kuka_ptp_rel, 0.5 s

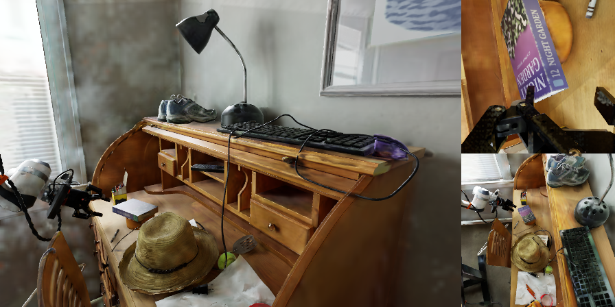R joints 59 52 -23 -93 -71 134 44, 648 344 76, 75 -44 -49, -42 25 -87, 63. Camera 246 -654 524, 76 61 -22, 63 -78 0

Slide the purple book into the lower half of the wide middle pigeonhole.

PTP_REL {A1 -0.85, A2 3.55, A3 -0.75, A4 3.62, A5 -1.08, A6 -2.19, A7 1.63}
